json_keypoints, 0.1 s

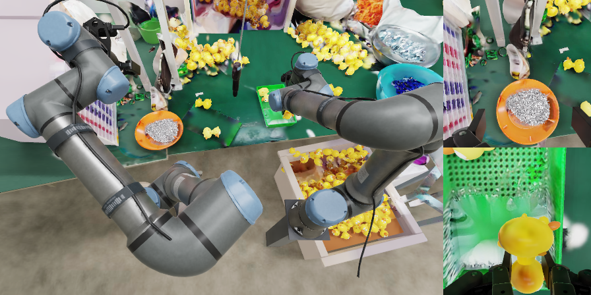R 490 -266 66, 0 0 -100, 13 -99 0, 33. L 376 370 418, 48 1 -88, 2 -100 0, 88. Camera -189 39 1001, 46 1 -89, 1 -100 0
{"right": {"points": [489.6, -266.1, 186.4, 486.0, -239.5, 66.5, 493.1, -292.1, 66.4]}, "left": {"points": [319.0, 369.2, 523.9, 377.0, 316.3, 418.4, 375.3, 423.8, 418.4]}}

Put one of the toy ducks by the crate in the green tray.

{"right": {"points": [488.9, -266.1, 170.3, 487.2, -256.1, 50.4, 489.9, -275.9, 50.3]}}
